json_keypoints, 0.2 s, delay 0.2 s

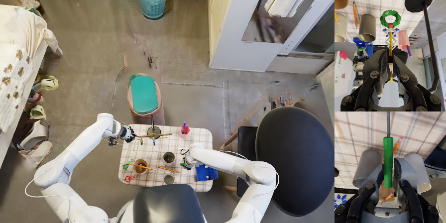R 348 -105 118, -3 15 -99, -98 -20 -1, 13. L 455 198 246, 8 -50 -87, 99 15 0, 8. Camera 77 6 1433, 42 2 -91, 7 -100 2
{"right": {"points": [350.9, -123.7, 236.1, 363.9, -102.1, 117.7, 331.8, -108.6, 117.5]}, "left": {"points": [445.3, 257.4, 349.8, 468.2, 200.1, 246.0, 440.9, 195.9, 246.0]}}

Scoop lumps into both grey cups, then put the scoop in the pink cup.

{"right": {"points": [347.4, -127.6, 225.3, 354.0, -113.6, 105.9, 334.4, -117.5, 106.0]}, "left": {"points": [445.4, 257.6, 349.9, 464.5, 199.7, 246.0, 444.7, 196.6, 246.1]}}
